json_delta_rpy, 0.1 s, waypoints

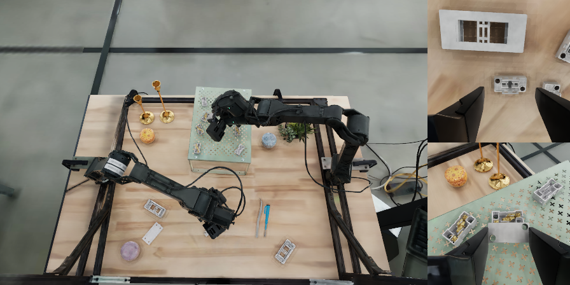R 176 23 194, 38 65 -66, 86 -52 -2, 35. L -154 52 48, 3 -4 -100, -80 -61 0, 47. Camera -310 10 1022, 42 1 -91, 1 -100 -1

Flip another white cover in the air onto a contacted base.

{"right": {"position": {"x": 0.5, "y": -0.1, "z": -0.9}, "rotation": {"roll": -0.3, "pitch": -0.8, "yaw": 0.7}, "grip": 0.00}, "left": {"position": {"x": -3.3, "y": -0.3, "z": -3.9}, "rotation": {"roll": 1.9, "pitch": 0.3, "yaw": -0.4}, "grip": 0.59}}
